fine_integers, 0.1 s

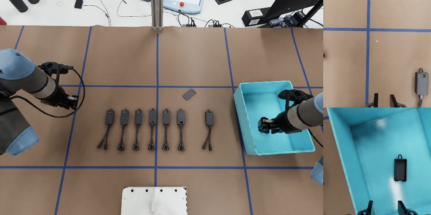R 343 -457 119, 0 0 -100, -21 -98 0, 49. L 440 345 132, 0 0 -100, -2 -100 0, 26. Camera 193 -21 796, 34 -1 -94, -1 -100 1
34267,-45727,11869,31206,-3346,-18,4950,44016,34486,13181,-31410,245,-54,2555

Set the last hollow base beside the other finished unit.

33504,-50691,9560,31163,-3726,-19,4890,44008,34467,13200,-31421,246,-74,2596
